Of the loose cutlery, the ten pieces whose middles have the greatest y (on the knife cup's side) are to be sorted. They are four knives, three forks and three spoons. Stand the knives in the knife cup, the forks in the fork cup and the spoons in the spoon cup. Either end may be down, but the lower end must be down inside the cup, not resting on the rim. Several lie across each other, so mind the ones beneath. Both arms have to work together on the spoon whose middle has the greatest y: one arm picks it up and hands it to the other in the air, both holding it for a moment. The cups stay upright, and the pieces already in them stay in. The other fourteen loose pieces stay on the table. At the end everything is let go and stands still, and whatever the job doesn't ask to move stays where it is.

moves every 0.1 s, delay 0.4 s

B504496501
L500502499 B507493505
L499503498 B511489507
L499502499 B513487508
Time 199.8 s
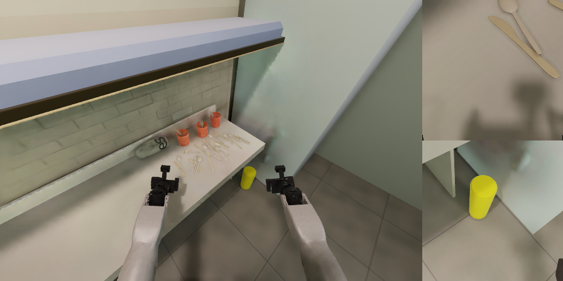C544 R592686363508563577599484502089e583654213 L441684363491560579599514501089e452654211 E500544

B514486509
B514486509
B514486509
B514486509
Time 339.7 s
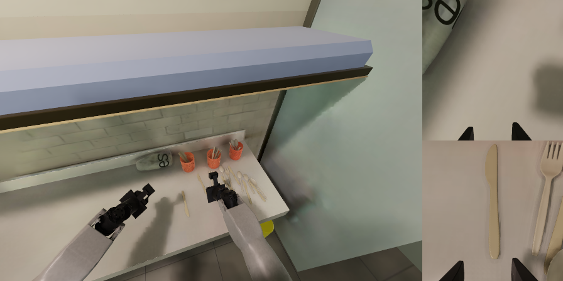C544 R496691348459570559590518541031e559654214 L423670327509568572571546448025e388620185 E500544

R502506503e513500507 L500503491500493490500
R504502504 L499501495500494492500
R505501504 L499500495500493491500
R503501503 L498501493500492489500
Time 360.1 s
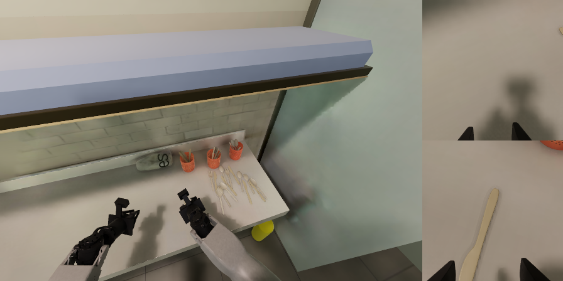C544 R470686327461564566581490557042e569654215 L417674312515564576598499482025e414632163 E500544

R498505493495506504500
R503505497496507503500e499500499 Le500500500
R499505494497503502500e506500504 Le500500500
R491503489498498501500e512499512 Le500500500
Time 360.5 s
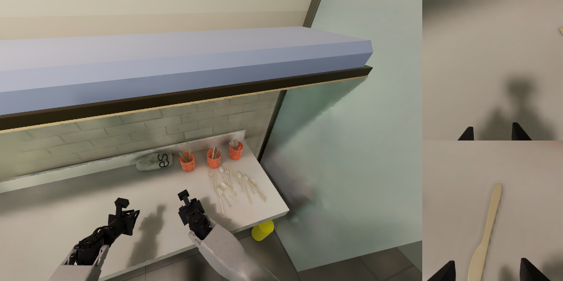C544 R470687326463565566585495553042e569654215 L417674312515564576598499482025e414632163 E500544

R499505494495506503500
R504505500496507503500e499500500 Le500500500
R499505496497503502500e506499506 Le500500500
R491504490e512499513 Le500500500
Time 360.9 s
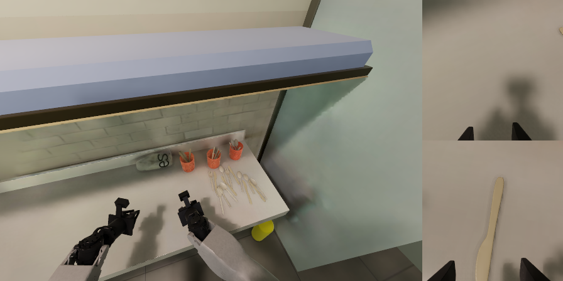C544 R469688323463566565587500549042e569654215 L417674312515564576598499482025e414632163 E500544

R499507493495506503500
R505506499496507502500e500500500 Le500500500
R501507495497504501500e506499506 Le500500500
R492510486496502503500
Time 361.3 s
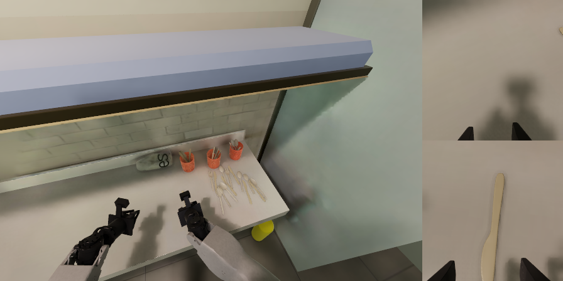C544 R470688324465567565590504544042e570654216 L417674312515564576598499482025e414632163 E500544

R499507494497503501500e503500504 Le500500500
R503509496496505501500
R499509493496503502500
R498510493497502501500
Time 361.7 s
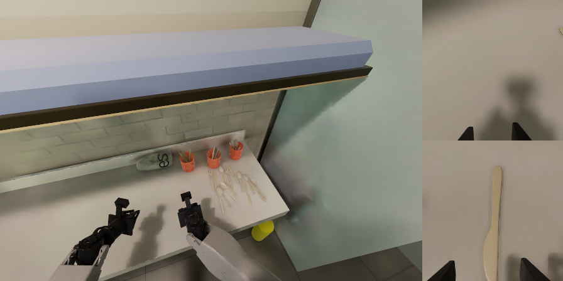C544 R469690322466568565592509539042e571654217 L417674312515564576598499482025e414632163 E500544

R498511492
R498511492
R498509493
R498510493
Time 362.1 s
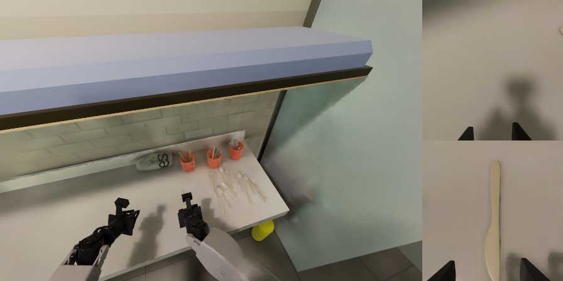C544 R470691322468569565593511534042e571654217 L417674312515564576598499482025e414632163 E500544

R498511494
R498510494
R498507493
R497504493
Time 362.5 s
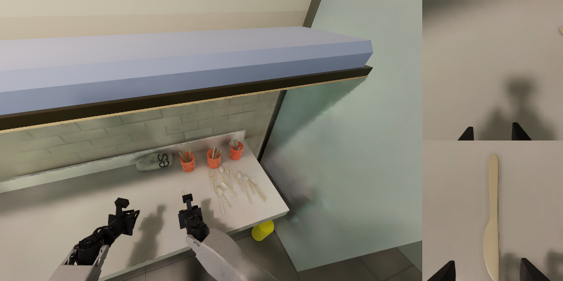C544 R470694322469569565594511533042e570654216 L417674312515564576598499482025e414632163 E500544

R498504494
R498504494
R498504494
R498502496
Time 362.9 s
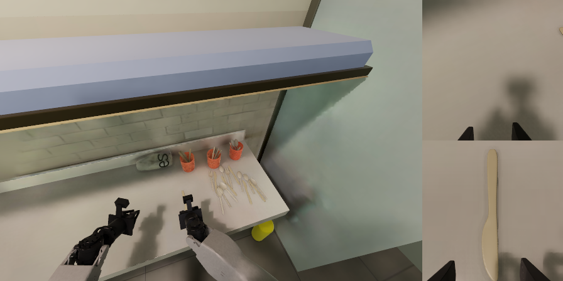C544 R470696322469569565594512533042e570654216 L417674312515564576598499482025e414632163 E500544

hold
hold
hold
hold
hold
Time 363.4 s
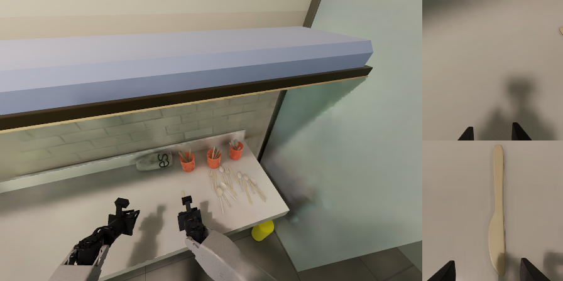C544 R469696320468570564594512533042e570654216 L417674312515564576598499482025e414632163 E500544

hold
R497505504
R494509509
R493513512
R491510513
R492509510
R494508508
